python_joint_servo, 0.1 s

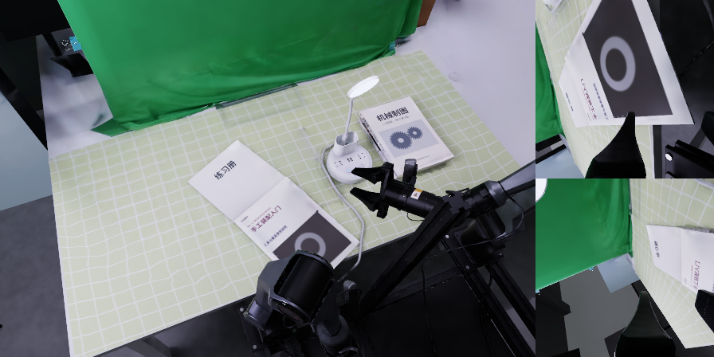R joints 86 75 -31 77 -48 57, 185 2 206, 76 57 -30, -42 8 -90, 52. L joints -141 98 -20 35 61 -74, 26 174 30, 73 -6 -68, -68 8 -73, 70. Camera -208 366 1040, 49 -17 -86, -33 -94 0
right.servo_j([1.502, 1.315, -0.538, 1.341, -0.830, 0.987])
right.gripper.move(0.052)
left.servo_j([-2.458, 1.706, -0.355, 0.617, 1.067, -1.292])
left.gripper.move(0.070)

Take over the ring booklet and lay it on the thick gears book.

right.gripper.move(0.051)
left.servo_j([-2.516, 1.864, -0.353, 0.605, 1.049, -1.408])
